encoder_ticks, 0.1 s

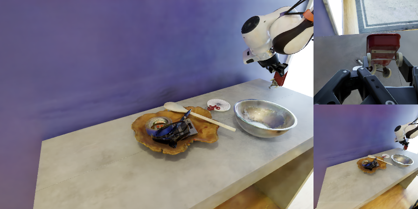R joints 10 32 -9 -115 -54 123 -39, 549 -143 117, -10 -72 -68, -99 15 -1, 49. Camera 166 753 424, 74 -42 -52, -51 -86 -3
2158,2414,1948,740,1436,3442,1610,49

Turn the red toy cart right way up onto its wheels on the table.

2220,2517,1960,846,1449,3326,1651,8
